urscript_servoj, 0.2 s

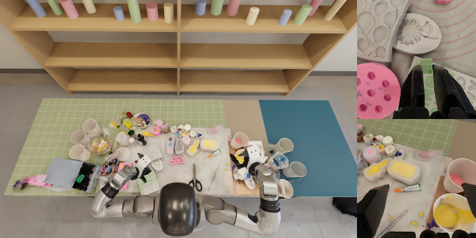R joints 39 -80 -78 -18 85 67 29, 232 -279 210, 73 31 -61, 35 -93 -5, 81. L joints 7 77 22 -45 -76 71 -20, 174 156 53, 25 -48 -84, -74 -66 15, 11. Camera -11 6 1024, 45 0 -89, 1 -100 1
servoj([0.6794, -1.4043, -1.3596, -0.3057, 1.4837, 1.1638, 0.5037]) # right
rq_move(0) # right
servoj([0.1223, 1.3498, 0.3913, -0.7773, -1.3281, 1.2380, -0.3453]) # left
rq_move(222) # left

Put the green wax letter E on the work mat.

servoj([-0.1017, 1.2460, 0.1276, -0.7518, -1.3302, 1.2129, -0.3252]) # left
rq_move(241) # left
